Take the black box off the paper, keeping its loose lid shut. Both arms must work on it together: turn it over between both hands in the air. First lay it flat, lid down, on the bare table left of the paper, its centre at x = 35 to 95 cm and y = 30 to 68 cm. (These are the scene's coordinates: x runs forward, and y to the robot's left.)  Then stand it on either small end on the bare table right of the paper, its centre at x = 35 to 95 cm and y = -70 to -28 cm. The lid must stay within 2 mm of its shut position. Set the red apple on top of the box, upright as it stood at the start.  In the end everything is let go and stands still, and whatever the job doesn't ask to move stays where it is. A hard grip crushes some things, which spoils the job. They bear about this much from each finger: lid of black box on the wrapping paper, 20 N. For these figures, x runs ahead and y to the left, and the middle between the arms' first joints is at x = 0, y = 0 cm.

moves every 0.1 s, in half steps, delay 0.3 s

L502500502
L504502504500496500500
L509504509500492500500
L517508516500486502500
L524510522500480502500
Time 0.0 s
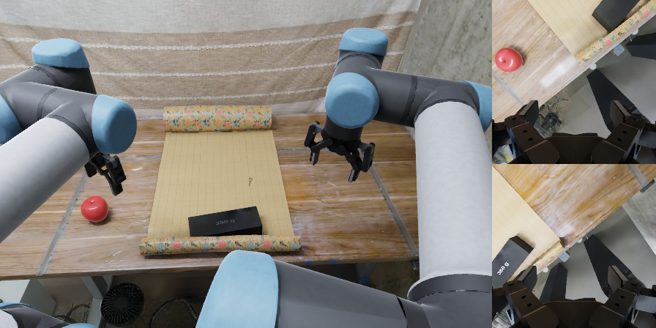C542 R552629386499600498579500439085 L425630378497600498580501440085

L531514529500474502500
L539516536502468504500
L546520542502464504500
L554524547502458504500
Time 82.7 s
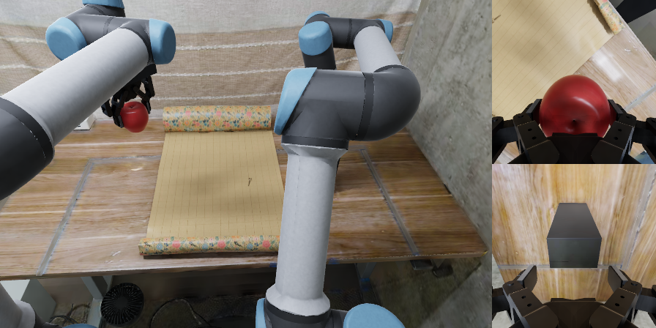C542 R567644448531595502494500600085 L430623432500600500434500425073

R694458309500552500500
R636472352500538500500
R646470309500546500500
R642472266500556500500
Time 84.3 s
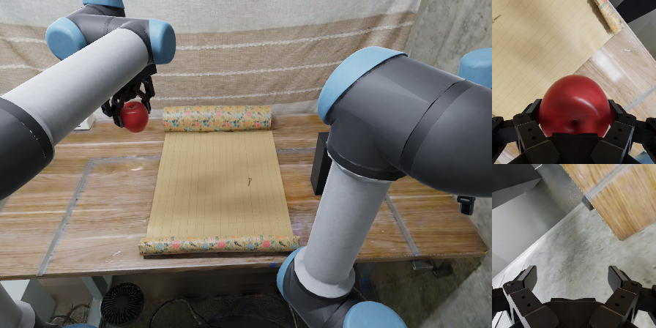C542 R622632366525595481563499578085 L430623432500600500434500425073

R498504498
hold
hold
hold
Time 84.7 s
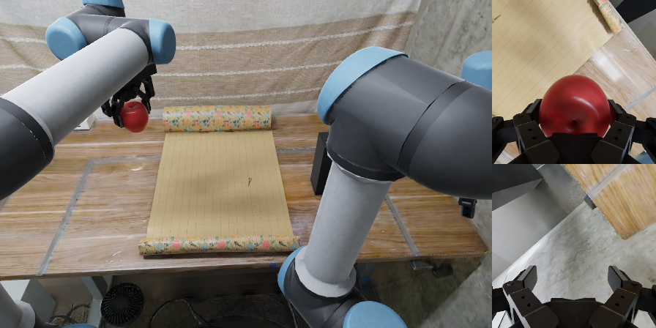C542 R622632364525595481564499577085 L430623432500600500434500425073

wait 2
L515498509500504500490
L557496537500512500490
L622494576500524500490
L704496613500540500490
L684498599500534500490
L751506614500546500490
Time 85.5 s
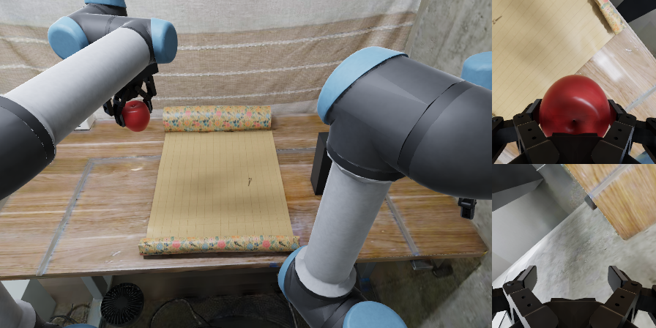C542 R622632364524595481564500577085 L432622433500600500433500426073

L697508583500534500490
L771520587500546500490
L715518562498536500490
L794532561498548500490
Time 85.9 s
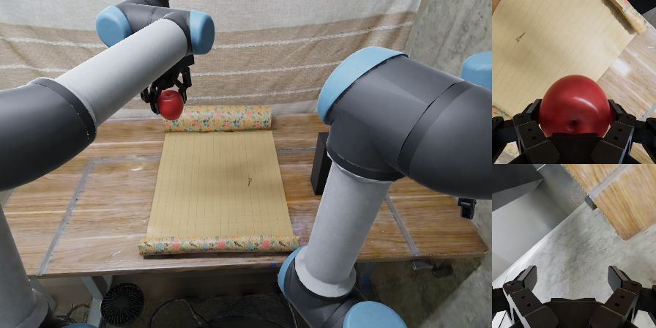C542 R621632364524595481564500577085 L455622446500600500423500437073

L731528542498538500490
L807544528500548500490
L738538514500538500490
L800554494500546500490
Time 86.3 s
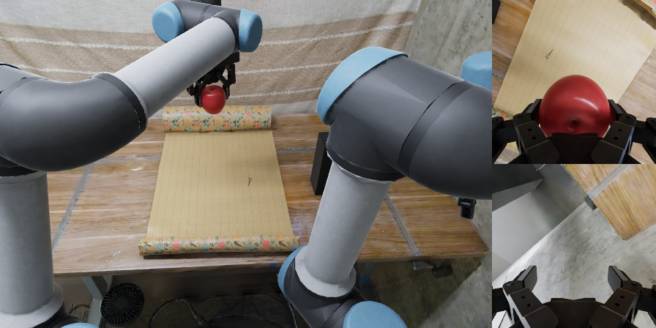C542 R622632364524595481564500577085 L484624455500600500413500451073

L730544489500536500490
L776558467500542500490
L708548469500532500490
L733558451500536500490
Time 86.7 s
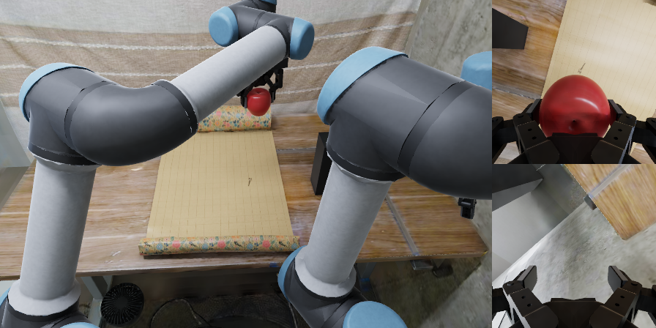C542 R622632364524595481564499577085 L512628458500600500406500465073

L726560441500536500490
L696554442500532502490
L643540453500522502490
L587528468500514502490
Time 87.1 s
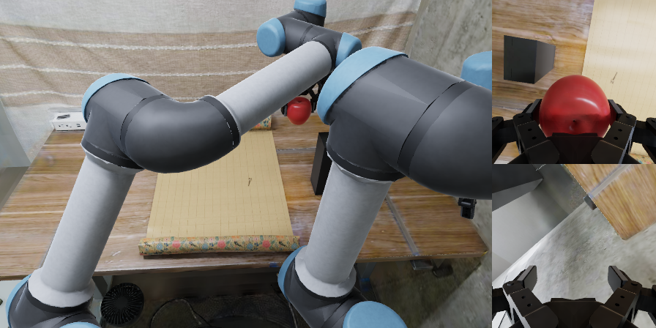C542 R622632364524595481564499577085 L541633455500600500402500480073

L546516482500508500490
L523510490
L511506495
L506506499
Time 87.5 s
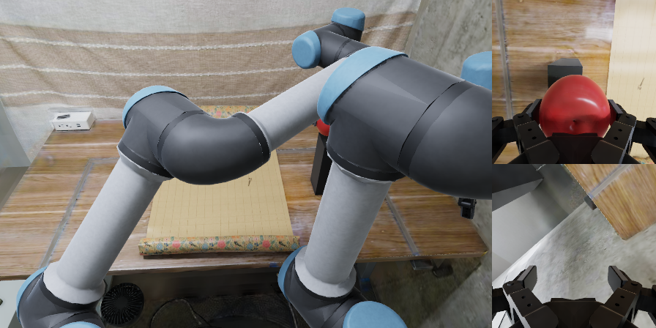C542 R622632364524595481564500577085 L564639449500600500400500492073

L504504498
L502504500
hold
hold
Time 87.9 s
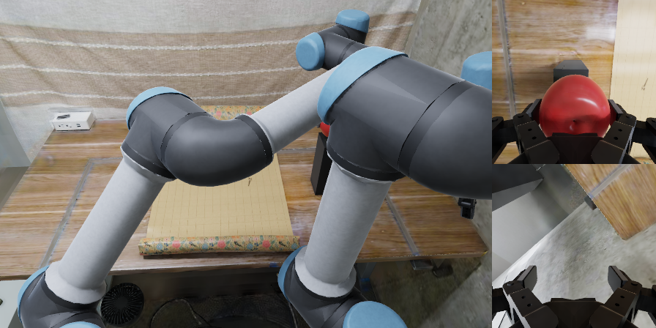C542 R622632364524595481564500577085 L566640448500600500400500493073

hold
hold
hold
L498500500
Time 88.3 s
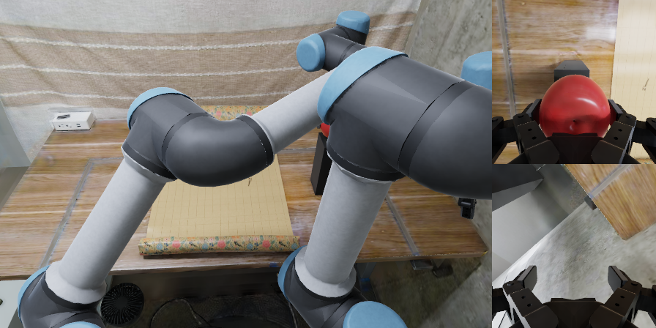C542 R622632364524595481564500577085 L566640448500600500400500494073

L498502502
L498504502
L498506502
L498506502
L498508500
L498508500
L498508500
L498508502
L498508502
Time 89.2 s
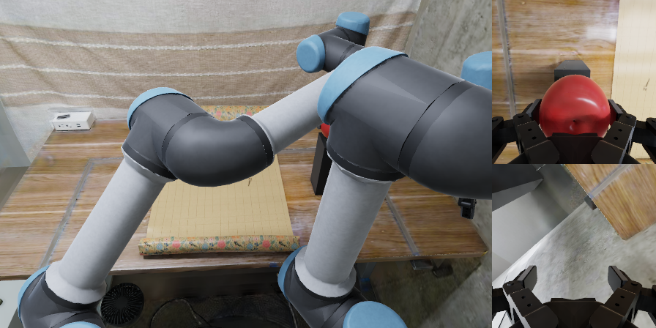C542 R622632364524595481564500577085 L566641448500600500400500494073

L498508502
L496510502
L496508500
L496508500
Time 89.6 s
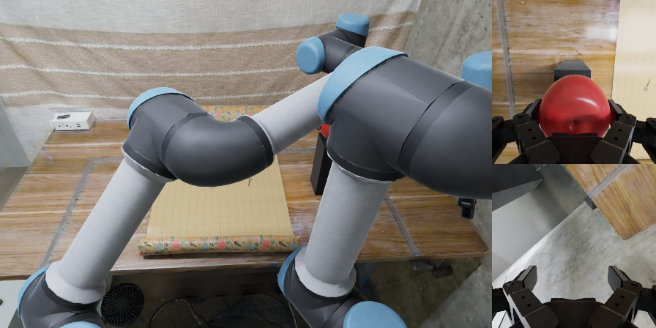C542 R622632364524595481564500577085 L566642448500600500400500494073

L496508502
L496506502
L496506502
L496504502
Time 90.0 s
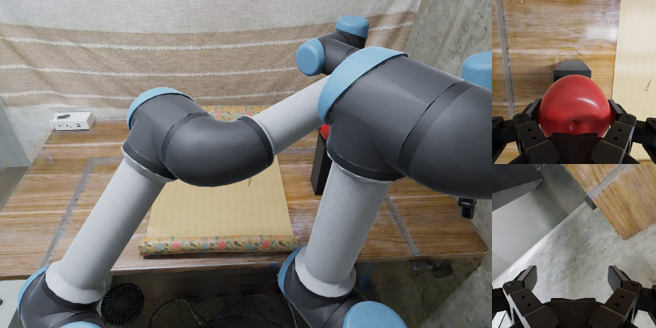C542 R622632364524595481564500577085 L566643448500600500400500494073

L496506502
L496506502
L498504500
L498504500
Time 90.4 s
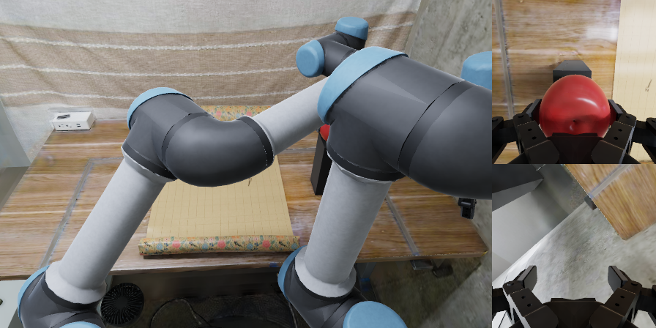C542 R622632364524595481564500577085 L566644448500600500400500494073

L498504500
L496504500
L496504500
L496504500
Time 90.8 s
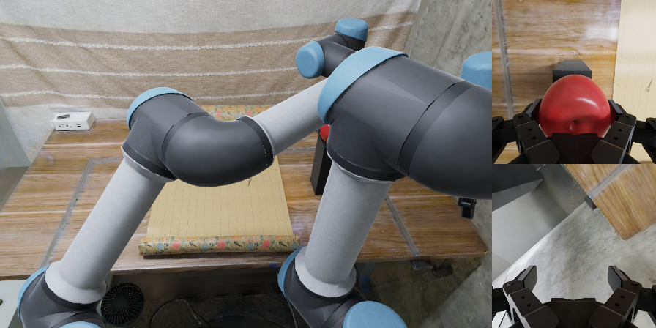C542 R622632364524595481564500577085 L566645448500600500400500494073

hold
L500500500
hold
L500498500
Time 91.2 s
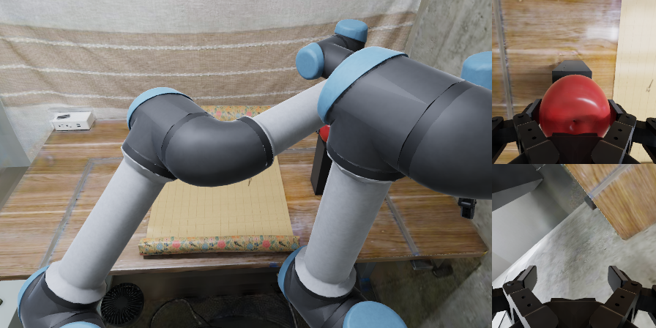C542 R622632364524595481564500577085 L566645448500600500400500494073

hold
L498498500500500500514
L498498500500500500512
L498498500500500500512
L498498500500500500512
L500500500500500500511
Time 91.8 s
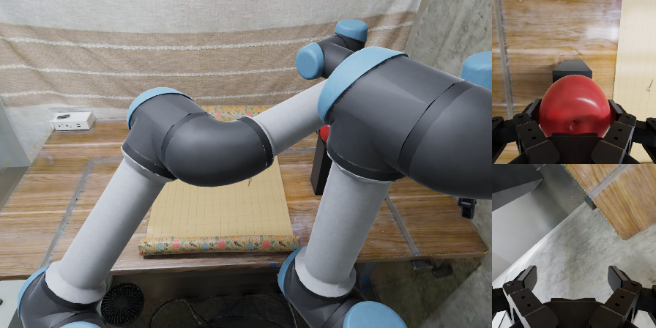C542 R622632364524595481564500577085 L566645448500600500400500494073

L500500500
hold
L498500500
L500500500
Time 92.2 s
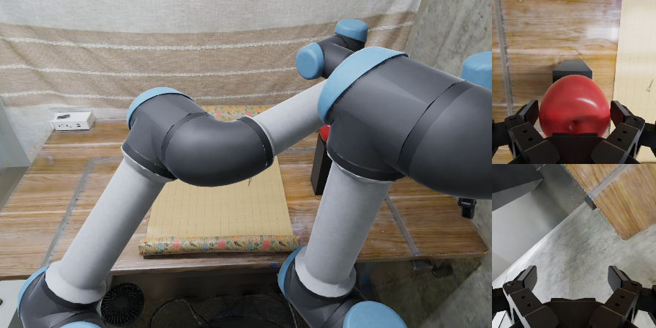C542 R622632364524595481564500577085 L566645448500600500400500494085

L500500500
L500498500
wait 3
L500492500
L500486500
L500470500
L500456500
L500440500
L500428500
L495422493
L487420485
